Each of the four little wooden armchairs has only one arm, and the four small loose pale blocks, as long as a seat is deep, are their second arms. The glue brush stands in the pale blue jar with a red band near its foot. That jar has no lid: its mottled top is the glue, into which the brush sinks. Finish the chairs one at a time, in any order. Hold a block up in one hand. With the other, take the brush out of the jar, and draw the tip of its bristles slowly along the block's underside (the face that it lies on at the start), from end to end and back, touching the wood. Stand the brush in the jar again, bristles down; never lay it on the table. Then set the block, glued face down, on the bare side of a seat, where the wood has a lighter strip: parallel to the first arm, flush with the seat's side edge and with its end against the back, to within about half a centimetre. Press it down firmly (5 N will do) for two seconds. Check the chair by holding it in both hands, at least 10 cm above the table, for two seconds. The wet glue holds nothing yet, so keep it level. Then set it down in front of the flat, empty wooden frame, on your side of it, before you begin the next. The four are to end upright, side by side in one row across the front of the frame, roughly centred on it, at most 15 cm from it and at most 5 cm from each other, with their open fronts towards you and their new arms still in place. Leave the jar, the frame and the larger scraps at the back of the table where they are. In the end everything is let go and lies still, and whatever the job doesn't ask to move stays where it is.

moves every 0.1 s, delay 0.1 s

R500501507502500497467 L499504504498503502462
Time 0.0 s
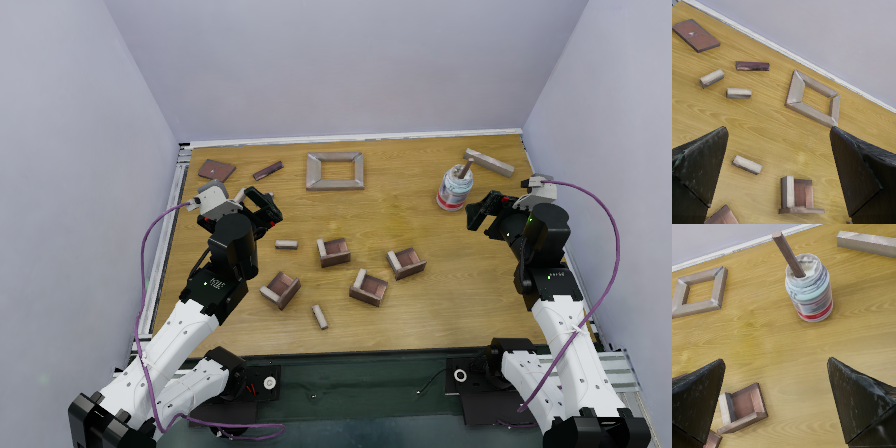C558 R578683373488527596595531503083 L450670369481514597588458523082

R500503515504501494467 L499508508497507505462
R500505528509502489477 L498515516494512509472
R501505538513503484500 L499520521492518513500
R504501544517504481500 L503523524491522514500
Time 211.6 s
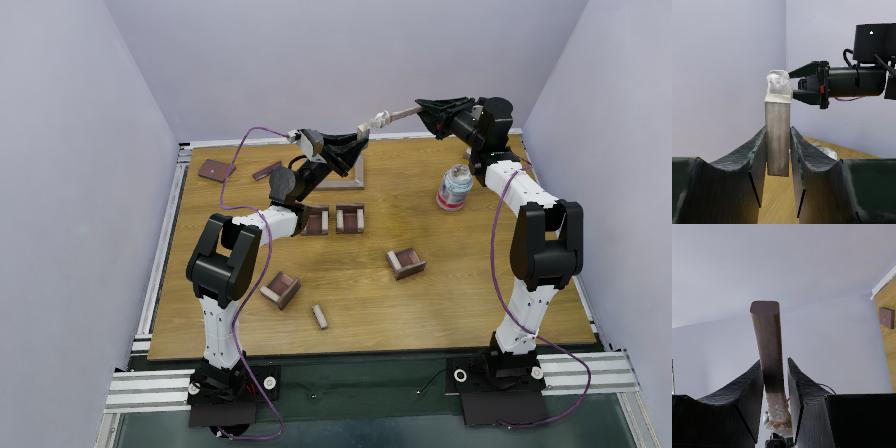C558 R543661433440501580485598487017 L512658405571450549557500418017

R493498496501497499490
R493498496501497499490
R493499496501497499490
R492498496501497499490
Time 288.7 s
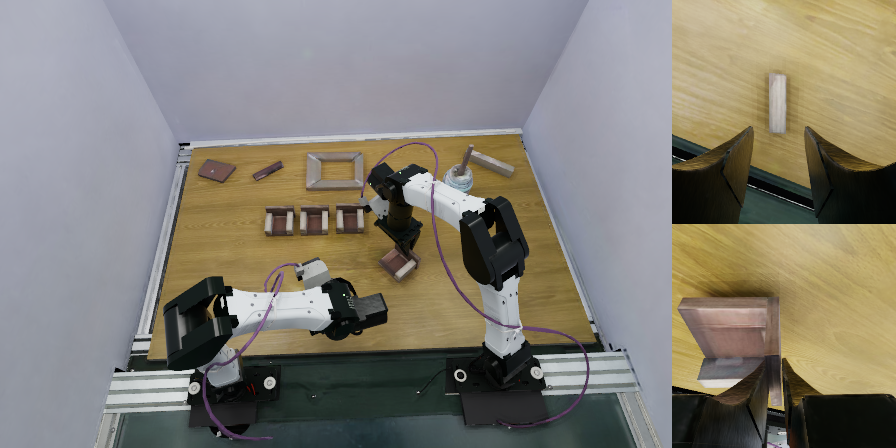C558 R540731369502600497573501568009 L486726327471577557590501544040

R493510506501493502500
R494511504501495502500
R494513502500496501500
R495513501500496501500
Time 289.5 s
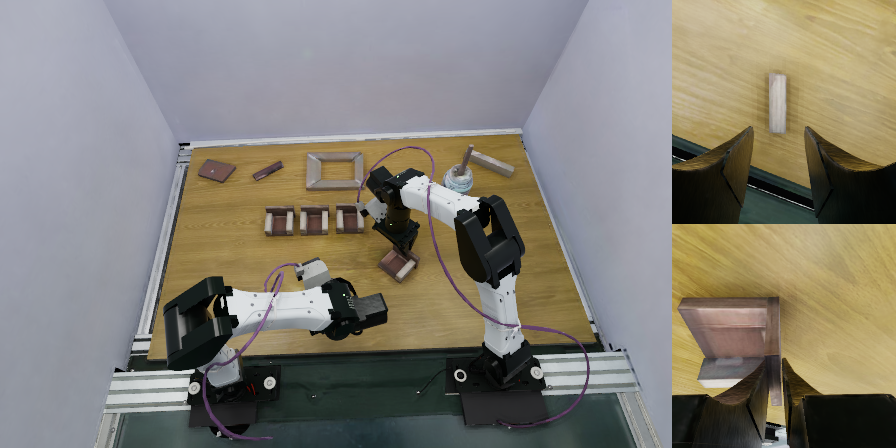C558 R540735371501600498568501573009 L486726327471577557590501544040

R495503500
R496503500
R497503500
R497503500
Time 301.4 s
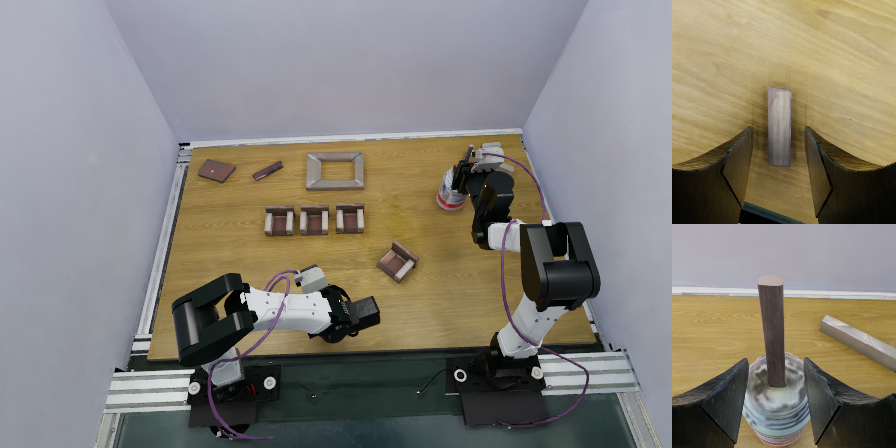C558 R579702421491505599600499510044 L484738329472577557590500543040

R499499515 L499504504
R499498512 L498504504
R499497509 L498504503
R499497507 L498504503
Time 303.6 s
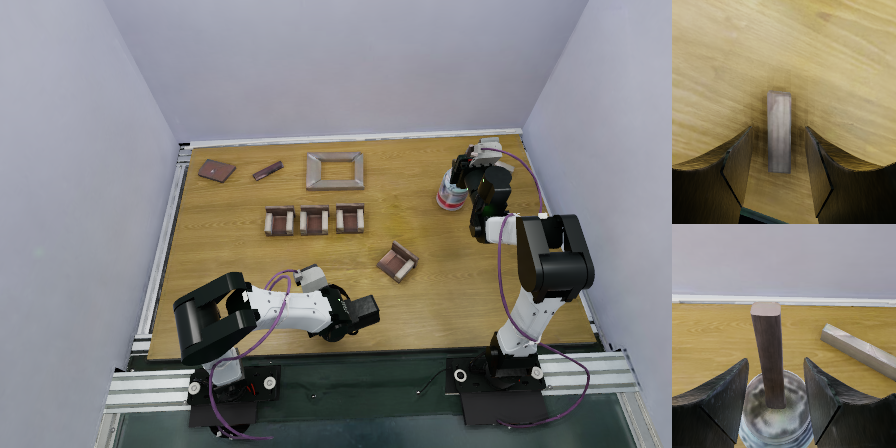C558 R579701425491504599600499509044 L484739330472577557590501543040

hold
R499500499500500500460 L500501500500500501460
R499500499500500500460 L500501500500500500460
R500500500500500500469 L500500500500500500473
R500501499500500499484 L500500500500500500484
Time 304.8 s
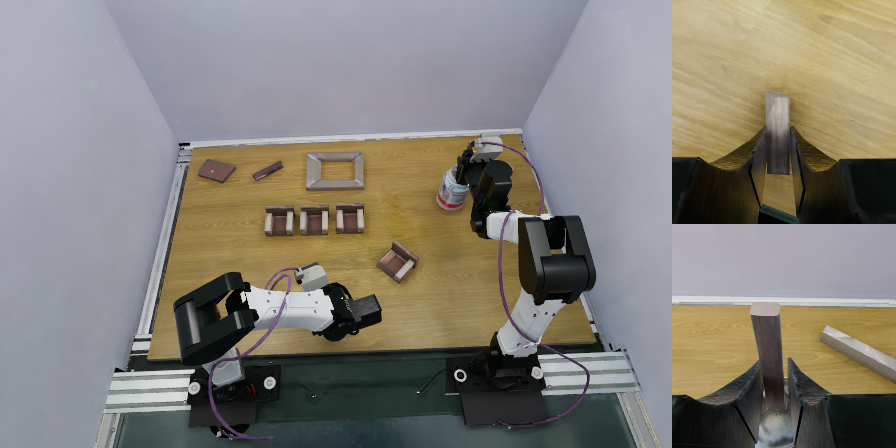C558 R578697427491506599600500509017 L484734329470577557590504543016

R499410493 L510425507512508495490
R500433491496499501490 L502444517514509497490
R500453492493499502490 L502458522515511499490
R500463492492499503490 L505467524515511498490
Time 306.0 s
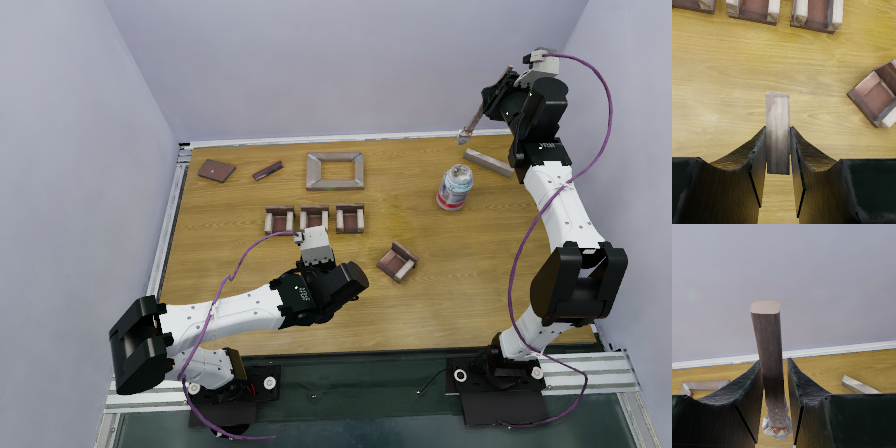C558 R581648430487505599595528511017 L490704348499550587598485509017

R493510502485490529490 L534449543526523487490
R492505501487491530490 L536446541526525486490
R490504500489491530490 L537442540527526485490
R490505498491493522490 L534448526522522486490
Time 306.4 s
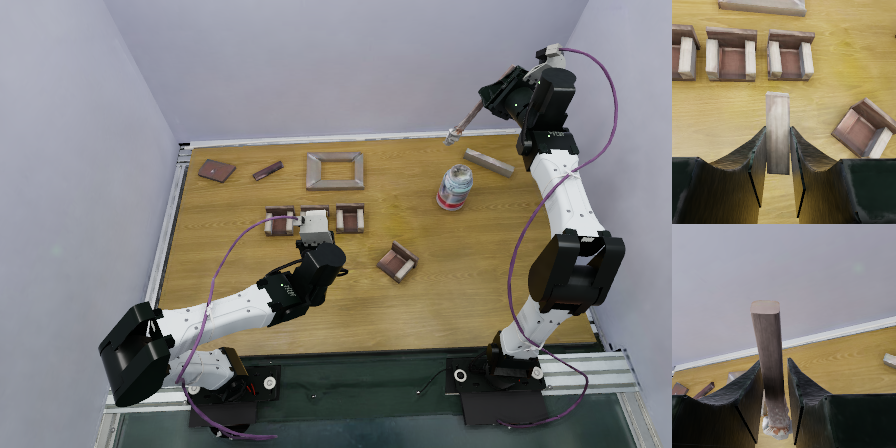C558 R580650433479513597584553511017 L492698361513533594598482493017

R490507498491493522490 L535449525522523486490
R490506499491493523490 L535451525523524487490
R489505500491492526490 L534450531525526487490
R489507501490492528490 L532448533527527487490
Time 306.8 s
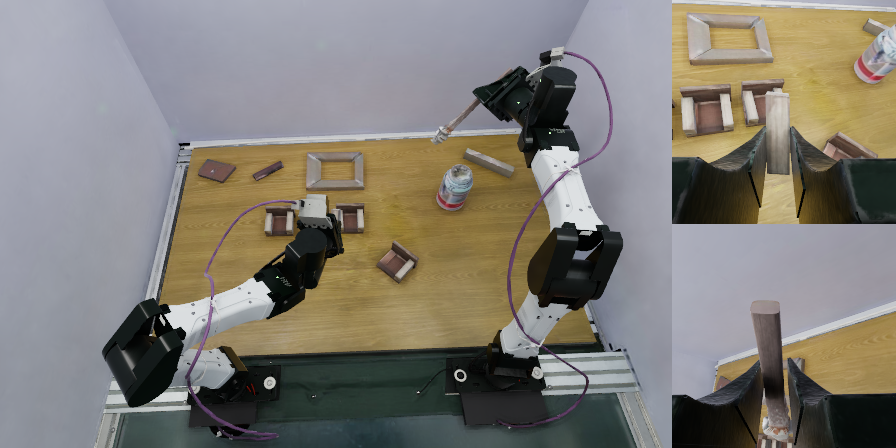C558 R577652434472515595570570509017 L496690372527516595595479477017

R485508501490492528490 L535442530529529487490
R482506501491492529490 L537436527531530486490
R486500499495494521490 L534437515527525487490
R490497497498495514490 L529437503523520488490
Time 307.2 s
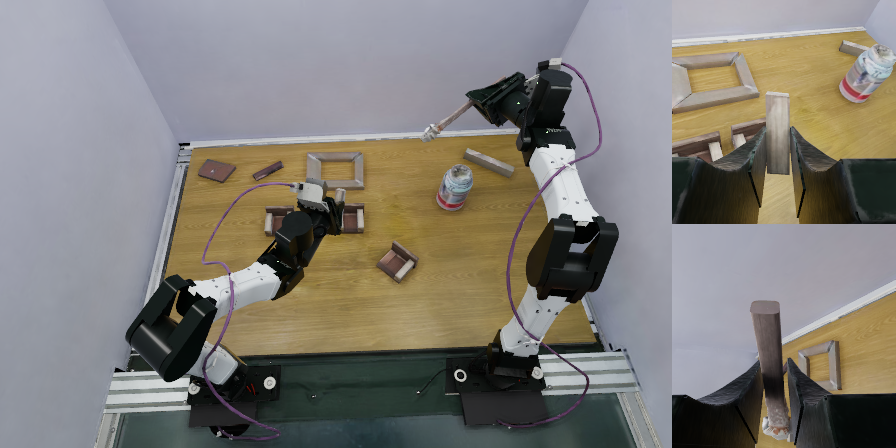C558 R574656435464518592550587503017 L498689384541503591589480460017

R487501497497494515490 L528433503525521487490
R482507498495493519490 L527430514528523487490
R484510498495494516490 L524438513525520488490
R479518499493493519490 L522440516526521489490
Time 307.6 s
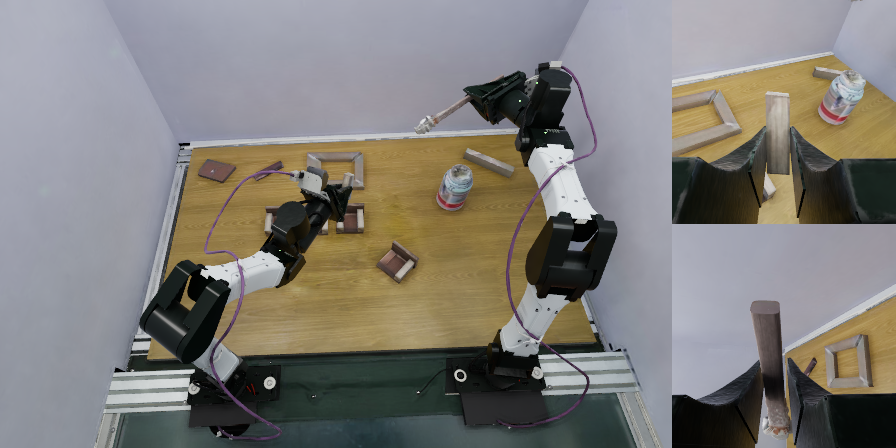C558 R572653436460514591537593502017 L503681391552488585582480447017

R475519499492493521490 L525437511528523489490
R467519498492491525490 L528429517532526488490
R462519497491491527490 L525430520533526488490
R461518496491491529490 L521437511530525489490
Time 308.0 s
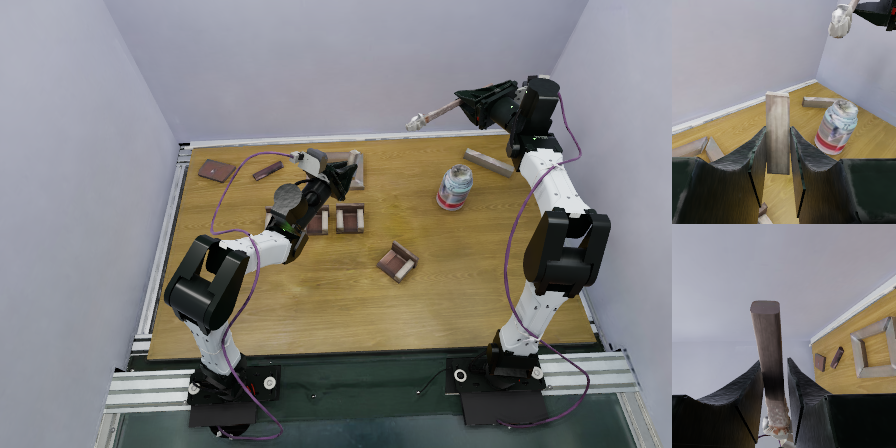C558 R566658436455512588518598496017 L506674402561472575574486434017

R462515495492492528490 L519443501527523491490
R472510495495493521490 L516453488521519493490
R475507495496494518490 L513460481516515495490
R479504494497495515490 L510467480513512496490
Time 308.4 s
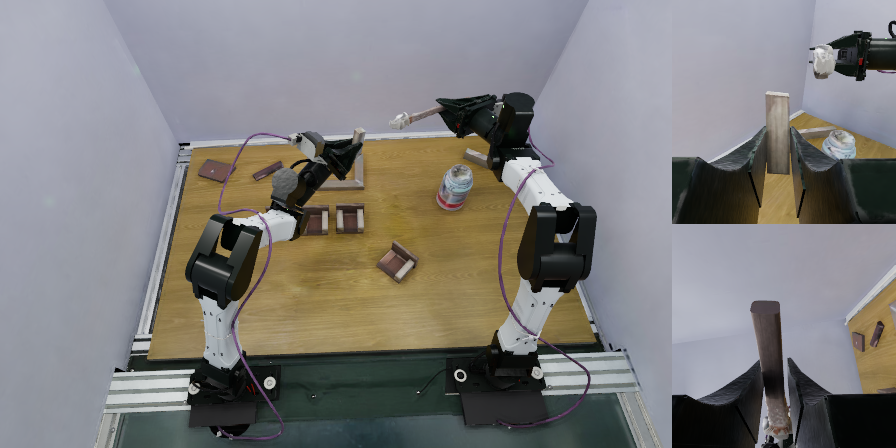C558 R556663436448508585495599488017 L509666409567458561565493424017

R478506493496495514490 L508470482511510497490
R481509494496495512490 L507472484510508497490
R482510495496496510490 L506474486509507497490
R485511495496496509490 L506475486509507497490
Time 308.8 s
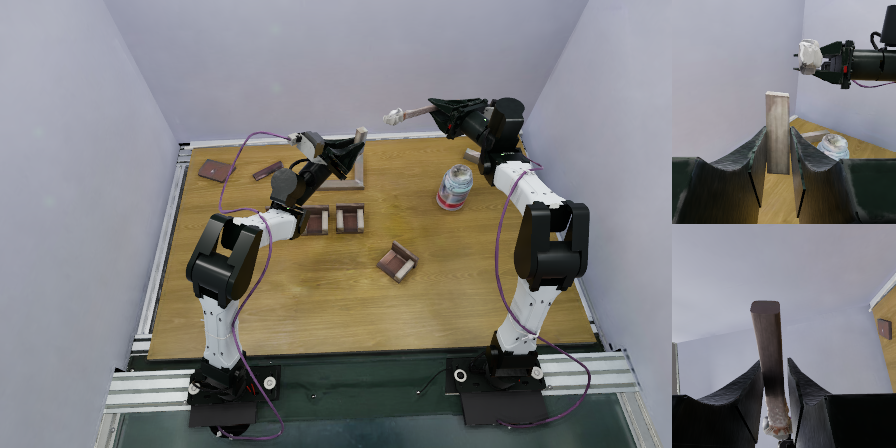C558 R551662435445503583482597485017 L510664408569456557562495422017

R488511495496497508490 L506475486509507497490
R488511496497497507490 L506476486508507497490
R488512496496498507490 L506476487508507497490
R490512496497498505490 L506477487508507498490
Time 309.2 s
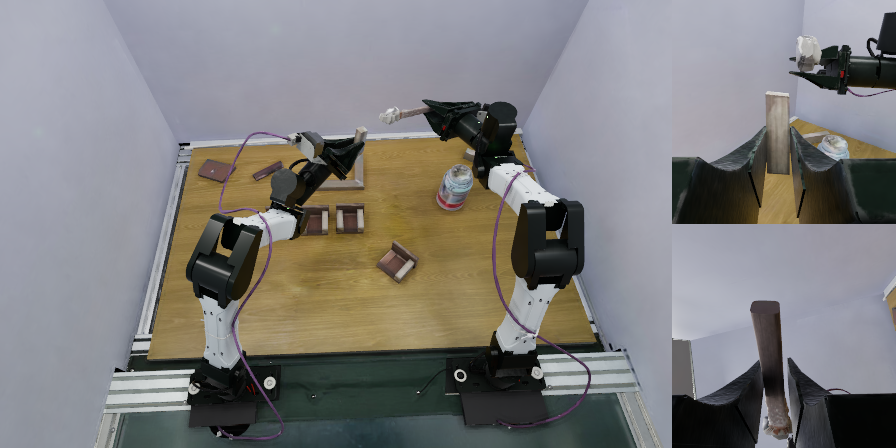C558 R547662435443500582476595483017 L510664408569455557562495422017

R493511496497499504490 L506477487508507498490
R497509497 L506477487508507498490
R499509498 L506477487508507498490
R499510498 L506477487508507498490
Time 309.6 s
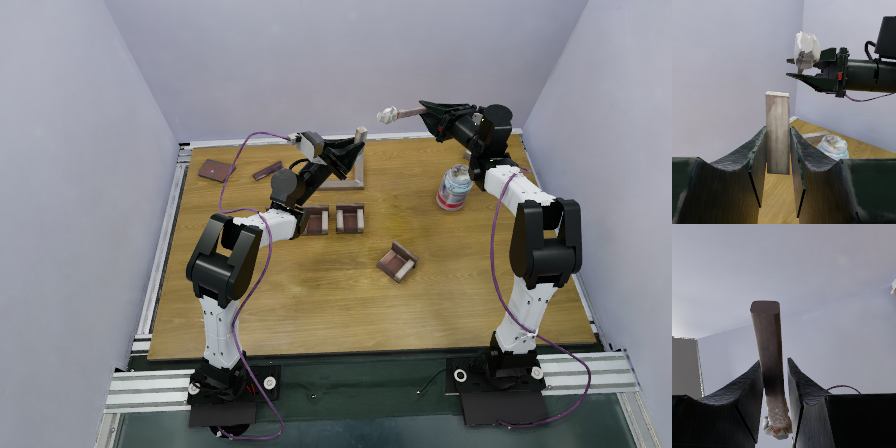C558 R546663435442499581472594481017 L510664408569455557562495422017

R499511498 L506477487508507498490
R499512498 L505476487508507498490
R499512498 L505476487508507498490
R499511498 L505478489507506498490
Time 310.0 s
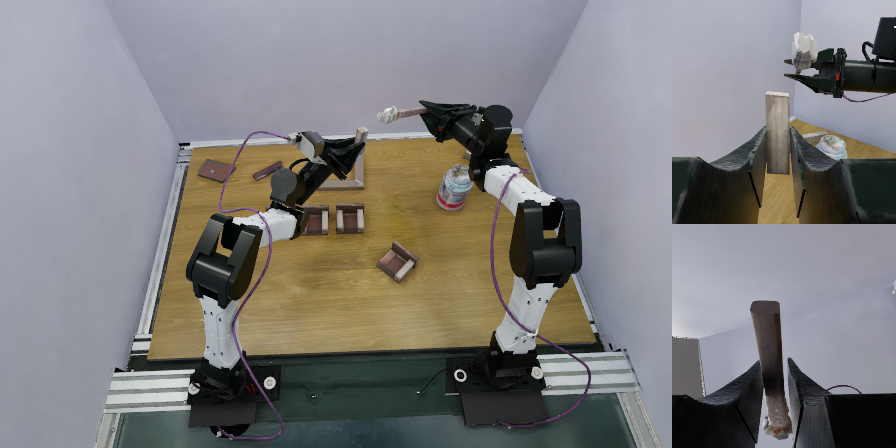C558 R546663435442499582472594481017 L510663407570455556561496421017

R499508498 L504481490506505498490
R499507498 L503482491506504498490
R499507498 L503482491506504498490
R499507498 L503482491506504498490
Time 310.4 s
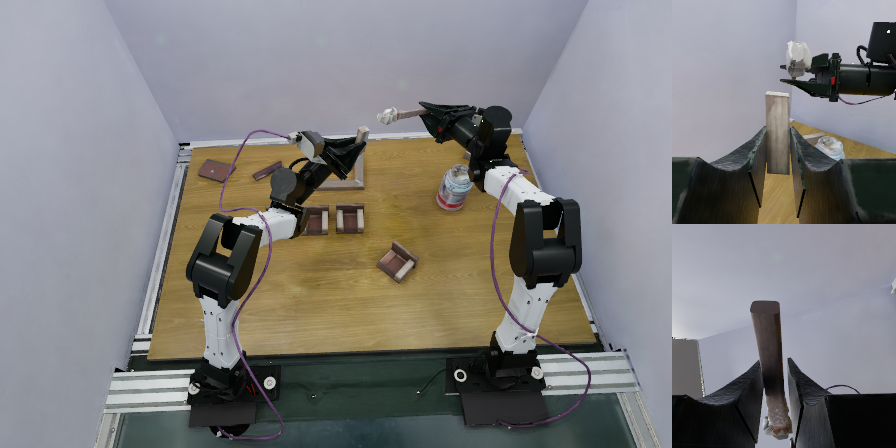C558 R546664435442499582472594481017 L511663407570454554560497420017

R499506498 L503483491506504498490
R499503498 L503482491506504498490
L503484492505504498490
R499499499 L503487493504503498490
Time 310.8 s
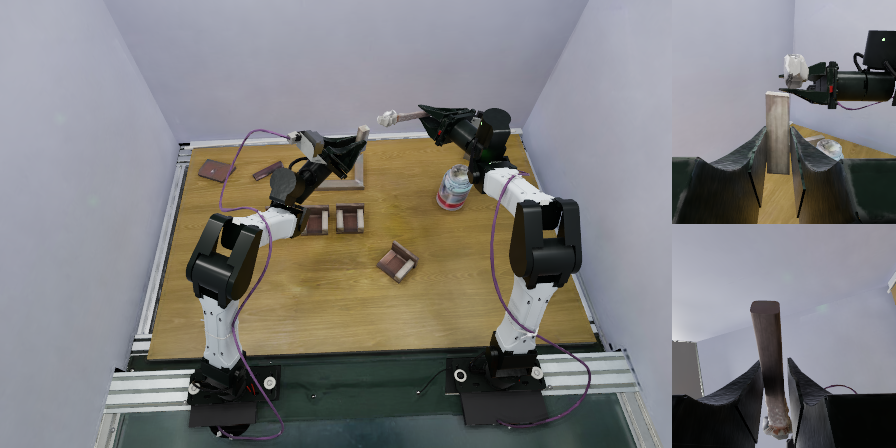C558 R546666434442501582472594479017 L511661406570453553559498419017

R499498499 L503489493504503499490
R499498499 L502489493504503499490
R499498499 L502490494504503499490
R499498499 L502490494503503499490
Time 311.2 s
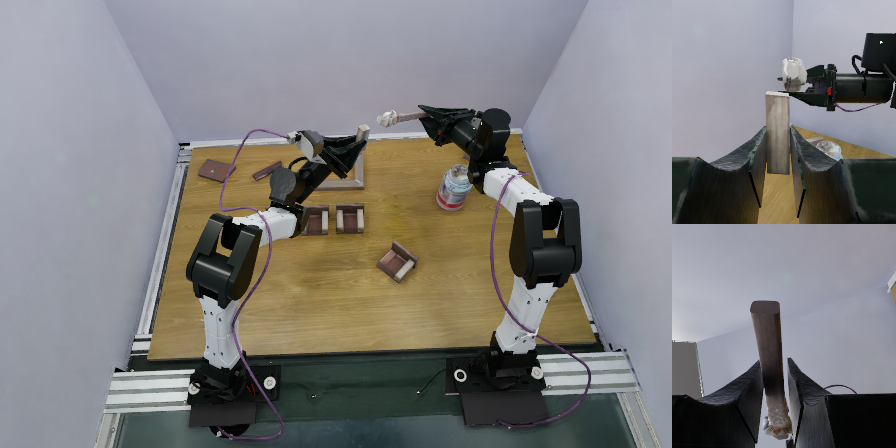C558 R546666434442501582472594479017 L511661406571452552559498419017

R499498499 L502490494503503499490
R499498499 L502490494503503499490
R500498499 L502491494503503499490
L502491495503502499490
L502490495503502499490
L502491495503502499490
L502491495503502499490
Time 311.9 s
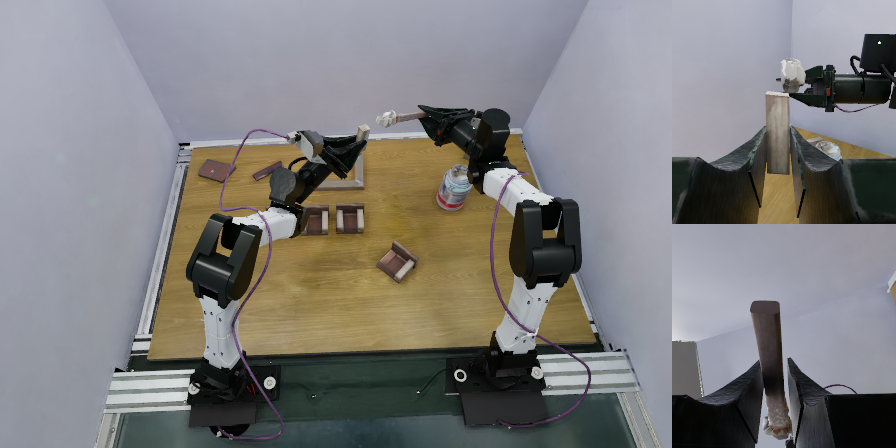C558 R545666434442501581472594479017 L511661406571452552558498419017

L502490495503502499490
L502490495503502499490
L502491495503502499490
L502491495503502499490
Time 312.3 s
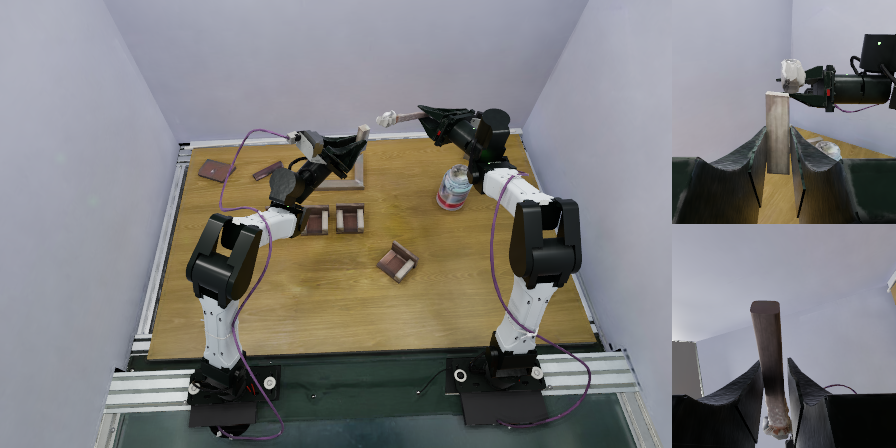C558 R545666434442501581472594479017 L511661406571452552558498419017

R500498500 L502491495503502499490
L502491495503502499490
R500498500 L502491495503502499490
R500498500 L502491495503502499490
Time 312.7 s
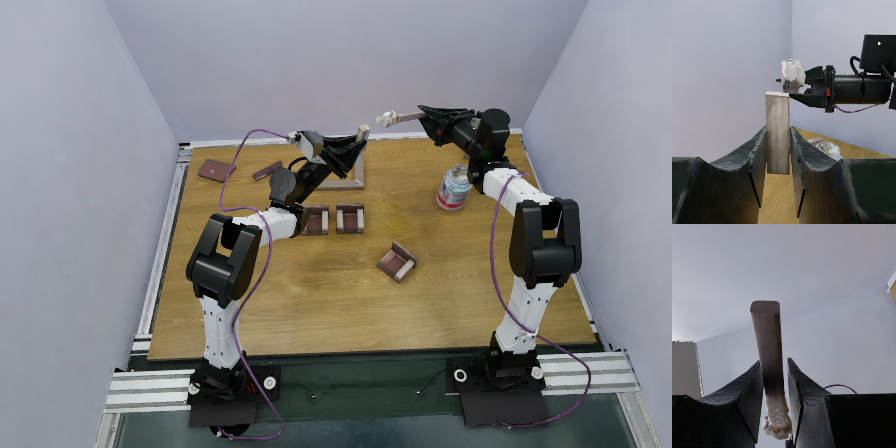C558 R545666434442501581472594479017 L511660406571452552558498419017

R500498500 L502492495502502499490
R500498500 L502495496
L502497497
R500498500 L501497498
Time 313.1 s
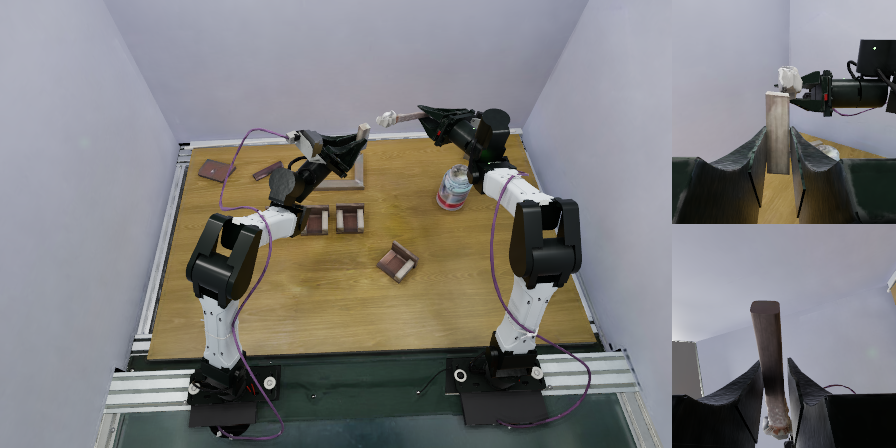C558 R545666434442501581472594479017 L511659405571450550558499418017

R499499500501500498490 L501497498
R497499500502500497490 L501497498
R496499500503500496490 L502498498
R494500500503501495490 L502498498
R493500499503500496490 L501498498
R493499499502500497490 L501498498
R494499498 L501498498
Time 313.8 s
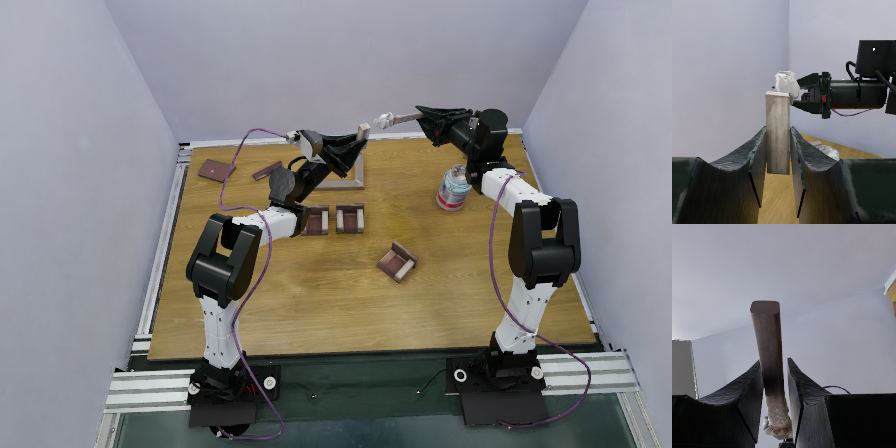C558 R544666434442501581474595481017 L511659405571450550557499418017

R494499498501499498490 L502498498
R494499498 L502498498
R494499498 L501498498
R493499498501498499490 L501498498
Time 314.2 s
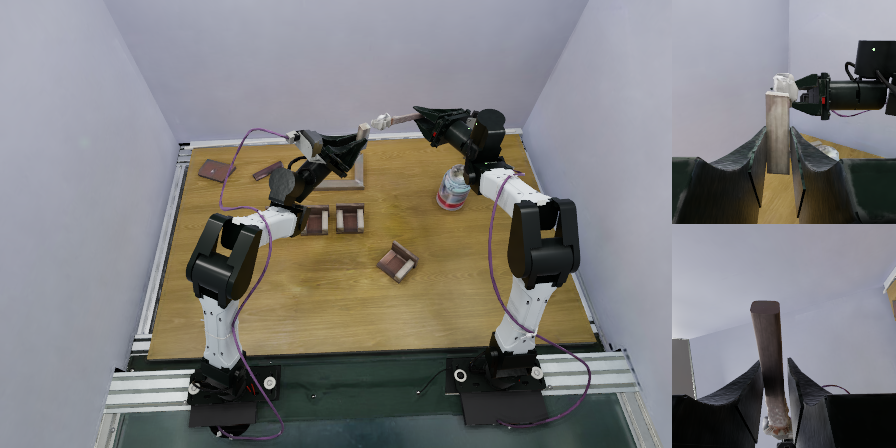C558 R543666434442501581474595481017 L511659405571450550557499418017

R493498497 L501498498
R493498497 L502498498
R493498497 L502498498
R492498497500498499490 L501498498
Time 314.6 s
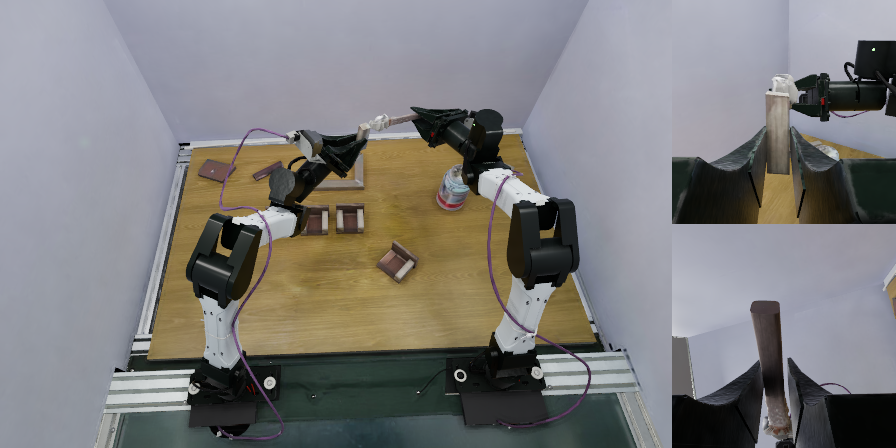C558 R541666433441501580475595480017 L511659405571450550557499418017

R493498497 L501498499
R500500500500500500490 L500498499
L501498499
L501498499
L501498498
R498500499 L501499499
R496500499 L501499499
R496500499 L501499499
R496500499
R497500498501499499490
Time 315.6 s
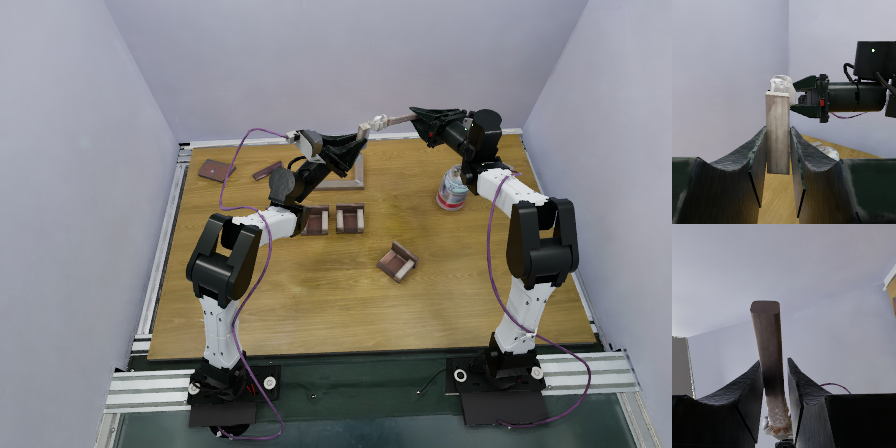C558 R540666433441501581474595480017 L511658405571450550557500418017

R497501498502499497490
R498501498503499496490
R498502498504499495490
R498502498504499494490
